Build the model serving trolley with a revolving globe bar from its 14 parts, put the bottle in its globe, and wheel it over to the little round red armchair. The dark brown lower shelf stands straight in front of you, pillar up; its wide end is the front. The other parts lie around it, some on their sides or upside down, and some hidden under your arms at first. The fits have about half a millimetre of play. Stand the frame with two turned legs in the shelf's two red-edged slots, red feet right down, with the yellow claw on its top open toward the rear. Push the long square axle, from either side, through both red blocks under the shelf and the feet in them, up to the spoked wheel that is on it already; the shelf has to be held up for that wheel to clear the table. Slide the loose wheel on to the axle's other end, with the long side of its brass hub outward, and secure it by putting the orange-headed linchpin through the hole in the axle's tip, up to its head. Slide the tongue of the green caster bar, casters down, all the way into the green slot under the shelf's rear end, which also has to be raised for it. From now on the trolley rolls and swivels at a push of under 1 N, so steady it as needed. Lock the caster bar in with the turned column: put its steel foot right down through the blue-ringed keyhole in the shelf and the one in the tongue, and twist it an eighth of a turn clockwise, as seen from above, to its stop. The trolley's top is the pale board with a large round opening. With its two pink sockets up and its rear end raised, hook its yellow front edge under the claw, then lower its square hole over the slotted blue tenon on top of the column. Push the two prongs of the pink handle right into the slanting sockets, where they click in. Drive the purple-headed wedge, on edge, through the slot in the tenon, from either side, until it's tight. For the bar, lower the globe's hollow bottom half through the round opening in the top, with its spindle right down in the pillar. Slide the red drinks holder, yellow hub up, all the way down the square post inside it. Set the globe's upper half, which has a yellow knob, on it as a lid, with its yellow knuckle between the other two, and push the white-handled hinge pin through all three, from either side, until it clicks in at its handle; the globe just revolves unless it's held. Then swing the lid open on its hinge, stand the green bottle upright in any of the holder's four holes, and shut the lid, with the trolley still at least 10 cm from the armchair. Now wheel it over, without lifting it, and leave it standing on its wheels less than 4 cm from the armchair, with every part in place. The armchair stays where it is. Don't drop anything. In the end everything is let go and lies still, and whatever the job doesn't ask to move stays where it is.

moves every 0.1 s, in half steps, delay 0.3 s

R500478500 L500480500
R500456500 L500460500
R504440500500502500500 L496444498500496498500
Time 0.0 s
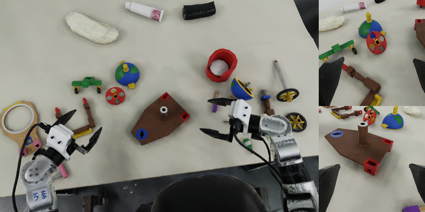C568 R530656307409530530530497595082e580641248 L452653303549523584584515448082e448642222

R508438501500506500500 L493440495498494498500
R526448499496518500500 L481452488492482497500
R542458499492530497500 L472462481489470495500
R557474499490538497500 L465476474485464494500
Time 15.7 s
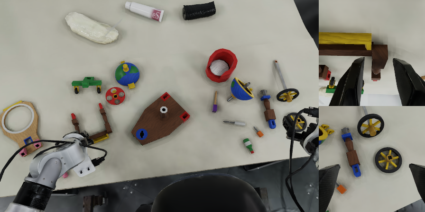C568 R593650302517568572597501476082e591630231 L439674296480587545408500460034e436622234

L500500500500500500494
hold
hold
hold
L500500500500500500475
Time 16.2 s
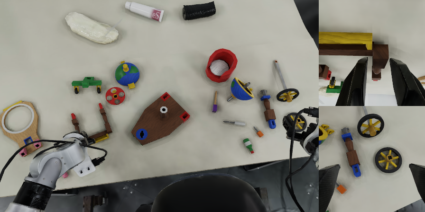C568 R593650302517568572597501476082e591630231 L439674296480587545408500460026e436622234

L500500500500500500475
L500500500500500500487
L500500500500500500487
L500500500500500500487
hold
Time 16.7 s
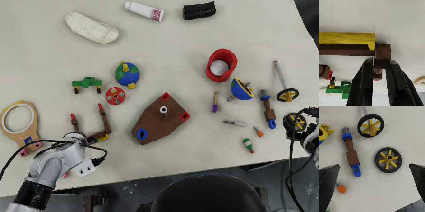C568 R593650302517568572597501476082e591630231 L440674296480587545408500460014e436622234

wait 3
L502474502
L504448502502500500490
L530422516511504495490
L555410527519506490490
L586412524523508478490
L601416516522506470490
L600434506514506465490
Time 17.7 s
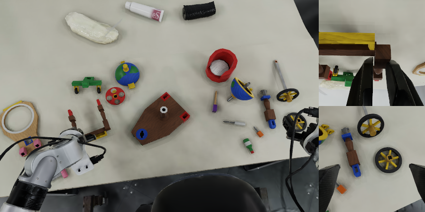C568 R593650302517568572597501476082e591630231 L442665297481586548408501461014e436619235

L591450496506504462490
L571466492502502468490
L572470488498502466490
L576472485496502461490
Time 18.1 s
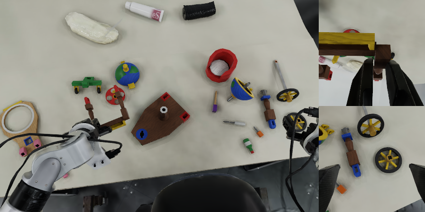C568 R593650302517568572597501476082e591630231 L458652300497582557408520466014e436619236

L558480489498502470490
L556480486494500469490
L560476485492498463490
L571474480489496456490
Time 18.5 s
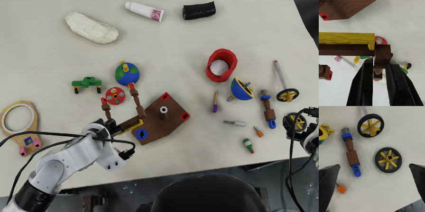C568 R593650302517568572597501476082e591630231 L469648298512582556413536467014e437621238

L569476480487496456490
L564476483485494456490e505506511
L560476485483494456490e505504511
L556478486481494456490
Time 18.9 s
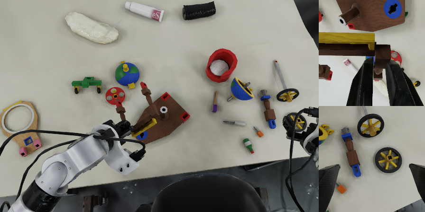C568 R593650302517568572597501476082e591630231 L481644295531579552425554463014e438624240

L556478486481492456490
L550478490481490457490
L547476493481490457490
L542476499481488459490
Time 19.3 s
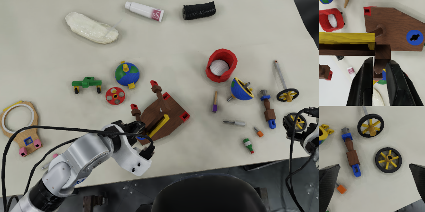C568 R593650302517568572597501476082e591630231 L491640293550573547443568454014e440626242

L540476503481486459490
L536478506480484461490
L534480506480484461490
L531480510480484463490
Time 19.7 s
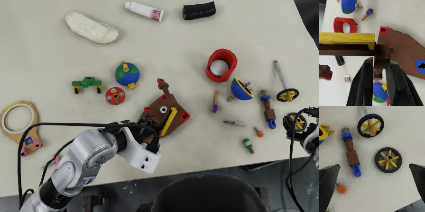C568 R593650302517568572597501476082e591630231 L498636292563565543461573444014e442629244

L529482513478484463490
L526484517478482465490
L524490519476480465490
L522494523476478467490
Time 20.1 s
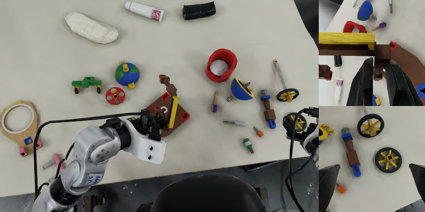C568 R593650302517568572597501476082e591630231 L504632294573553543489572431014e447634247

L519496524473478469490
L519500528473476473490
L517504528473476473490
L517512528471474474490
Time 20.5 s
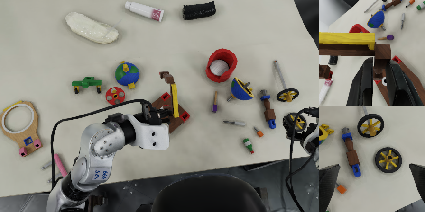C568 R593650302517568572597501476082e591630231 L508629298578542546513561422014e452637250

L517516530471474476490
L519520530470474480490
L519526530470474482490
L521534527467474486490
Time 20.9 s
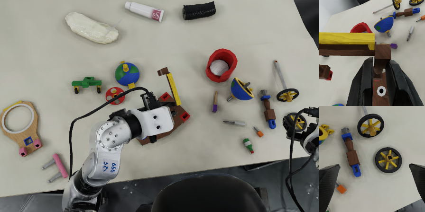C568 R593650302517568572597501476082e591630231 L511629303578537551532546417014e457640253

L521538527467472488490
L524544521467474492490
L522544517470478495490
L519538510478484499490
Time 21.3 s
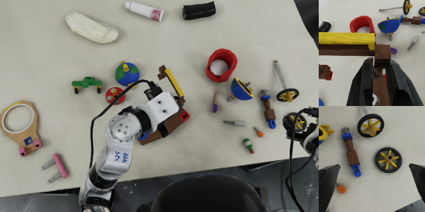C568 R593650302517568572597501476082e591630231 L514634309573538557553521418014e465642256

L515530506486490500490
L514524502492496501490
L514520500496498502490
L514516498498500502490
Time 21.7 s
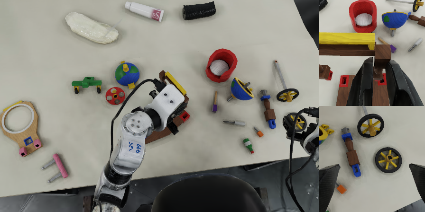C568 R593650302517568572597501476082e591630231 L517641312567546559564504423014e473643258

L514512498498500502490
L514512498
L514514498498500502490
L515510496
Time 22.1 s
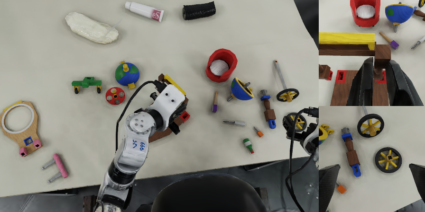C568 R593650302517568572597501476082e591630231 L517645313564549559567501426014e474644257

L515502496
L513498495
L513496495
L513496495
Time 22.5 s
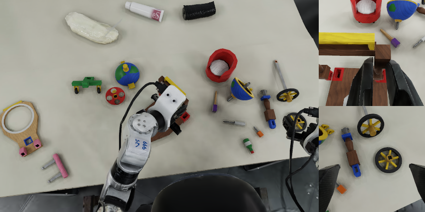C568 R593650302517568572597501476082e591630231 L518648313563551559569499427014e475645256

L513496495
L508496497
L506496499
L504496498
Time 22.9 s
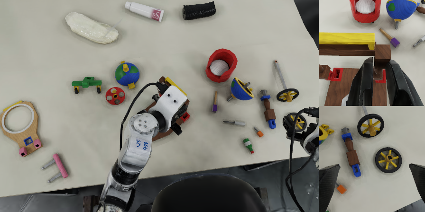C568 R593650302517568572597501476082e591630231 L518648313563551559568500427014e476645256

hold
hold
hold
hold
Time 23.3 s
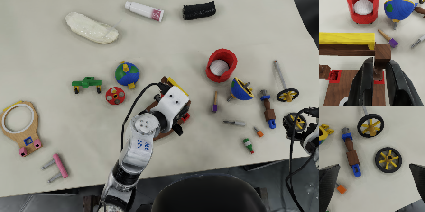C568 R593650302517568572597501476082e591630231 L519648313563551558568500426014e476645256

L504504498500500498490
L506508497
L506506497
L502504498
hold
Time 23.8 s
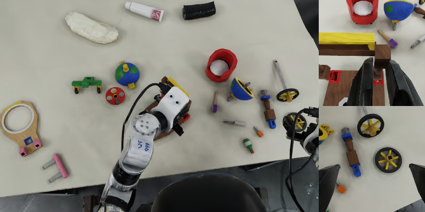C568 R593650302517568572597501476082e591630231 L519648313564550559567501426014e476645256

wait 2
L500506498500502498490
L500508498
L500508500
L500510500
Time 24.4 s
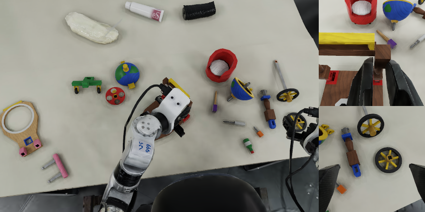C568 R593650302517568572597501476082e591630231 L520649312564550559567500426014e477646255

L500512500
L500512500
L500514500
L500516500
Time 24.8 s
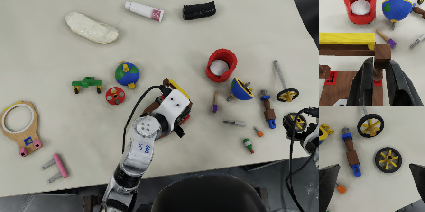C568 R593650302517568572597501476082e591630231 L520650312565549559567500426014e476647254

L500516500
L500516500
L500518498
L500516498
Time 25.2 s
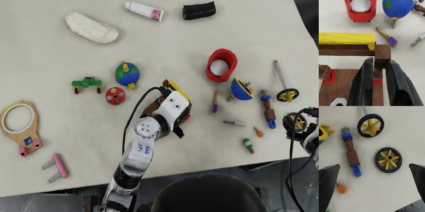C568 R593650302517568572597501476082e591630231 L520652312565549559567500426014e476647253

L502512500
L502512500
L502512500
L500512498
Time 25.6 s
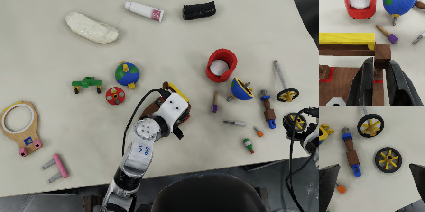C568 R593650302517568572597501476082e591630231 L520654312565549559567500426014e476648251

L500508498
L500506498
L500506498
L500506498
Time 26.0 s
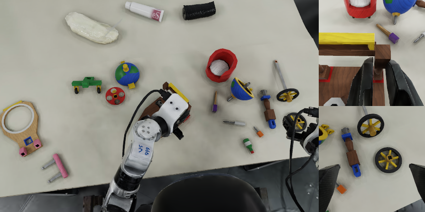C568 R593650302517568572597501476082e591630231 L520655312565548559567500426014e476649251

L500506498
L500506498
L500506498
L498506500
R509516513508494501470 L498504500
R515534526518488500470 L500500498500500500490
R530538536529486497466 L500502498500500500524
R537530543535484492480 L500502498500500500524
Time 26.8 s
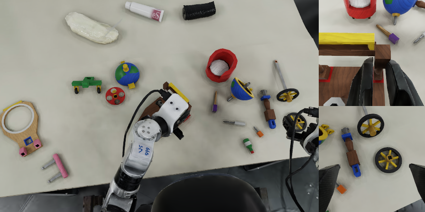C568 R593650302516567573597502477076e591630231 L521655312565548559567501426014e476649250

R535526546538480488491 L484488486500500500518
R527532543538478486500 L471468474
R513538546528480487500 L451454468504500500510
R502540549519484490500 L439452471502500504509
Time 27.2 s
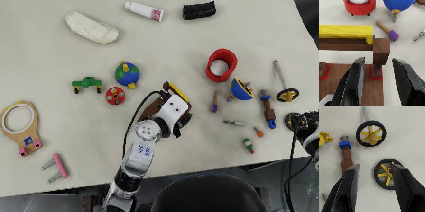C568 R597656308509554584599506486036e587635228 L520657312565549558567500426034e475649250

R494536548513488493500 L438456477500500504505
R497528526506492497500 L444484494493500507500
R497516508 L451506506489500509500
R496504502 L458518515487500511500
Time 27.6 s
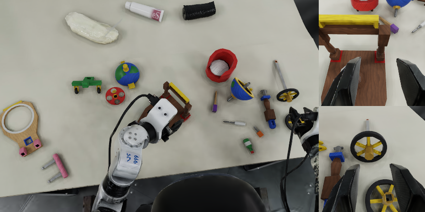C568 R600662317502539592600501497036e585638230 L511651307563552558567501426043e470648250

R494498501 L468514514491500507500
R494498501 L486512515496502504500
R494498501 L498512516
R494498501 L504512517
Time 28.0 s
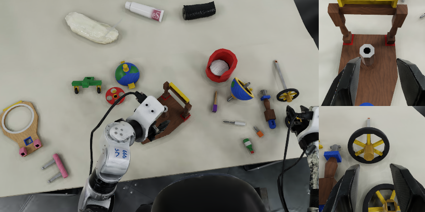C568 R600665319501538593600500499036e584640233 L503653307559560554567500426043e464645251

R496498502 L504508515502502500500
L503506512
L503506512500500502500
L503504512
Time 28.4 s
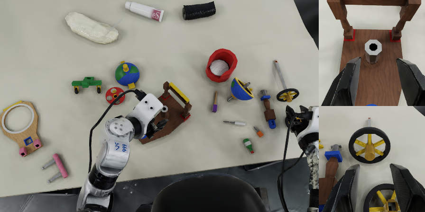C568 R600665319501537593600500499036e584640233 L503657309559562551566498425043e463645252

L503504512
L501498512
L499494508
L497492506
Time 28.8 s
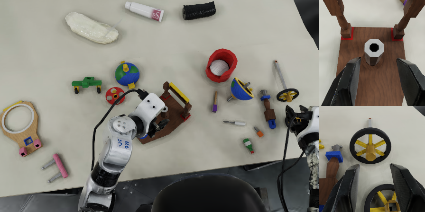C568 R600665319500537593600500500036e584640233 L504660310559564550566497425043e464645252

L497490506
L497490506
L497490506
L497490506
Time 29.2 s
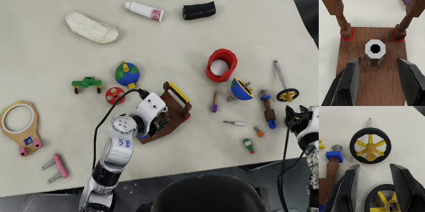C568 R600665319500537593600500500036e584640233 L504661310559564549566497425043e464645252

L497492506
L498494504
L498496502
hold
hold
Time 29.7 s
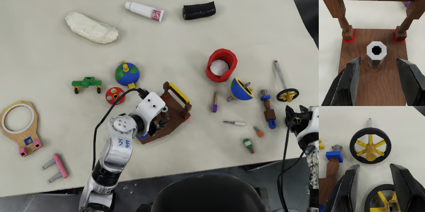C568 R600665319500537593600500500036e584640233 L504660311559563550566498425043e464645252

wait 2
R504494496490500513500
R509488491481500526500
R510486487475502539500
R506486487479504544500
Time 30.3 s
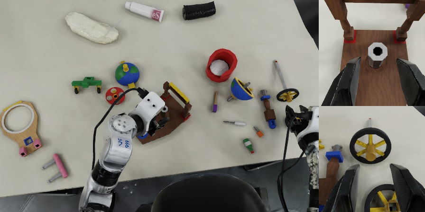C568 R600665319500538593600501500035e584639233 L504659311559563551566499425043e464645252

R504492486483504546500
R504494486487506547500
R503494490490508549500
R503494492494510550500
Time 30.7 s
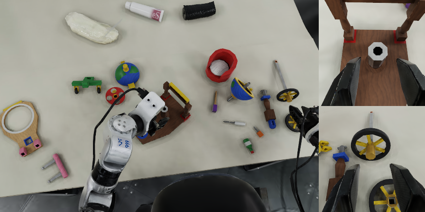C568 R600663317491548587598521498035e588635236 L504659311559563551566499425043e464645252

R506494497496512548500
R506496501499512546500
R505498507500510536500
R505502509501508524500
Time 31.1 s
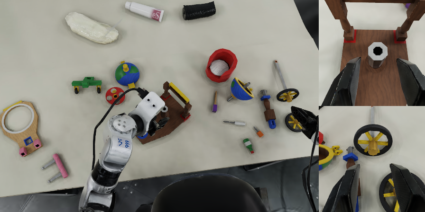C568 R600662316481549585588548492035e589634238 L504659311559563551566499425043e464645252

R503504510500506516500
R501506512500506514500
R499508512500504514500
R499506508501502510500
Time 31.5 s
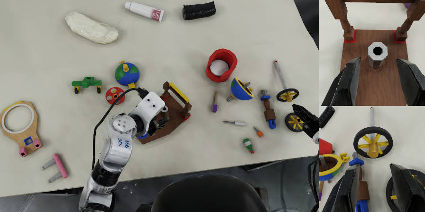C568 R600663317477545586576564487035e588634242 L504659311559563551566499425043e464645252

R500504502
hold
hold
hold
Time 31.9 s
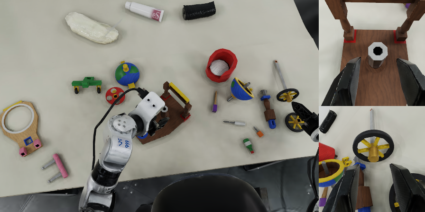C568 R600663319476543587572568486035e588634244 L504659311559563551566499425043e464645252

R497504510 L507508511
R496508518 L512514519500500502500
R496510520 L516520522
R497512512498502502500 L513518514
R497510512 L511516509
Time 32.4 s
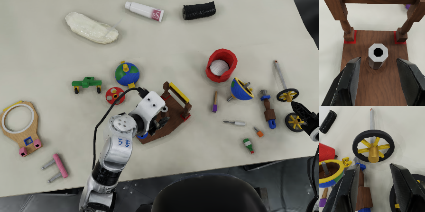C568 R600664320476542587571569487035e588634245 L504660312559563551566499425043e465645253

R496510514 L511512507
R496510514 L513512508
R497510512 L513510508
R495508511 L510508503
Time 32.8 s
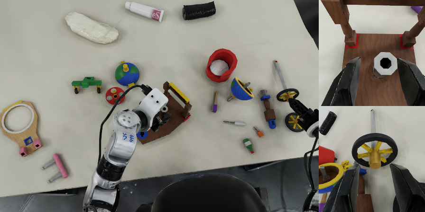C568 R599665323476542588571569486035e587634248 L506662315558563551567499425043e467645254

R495510511 L506506501
R495506509 L504502498500500502495
R498506504 L504504498500500502495
L504502498
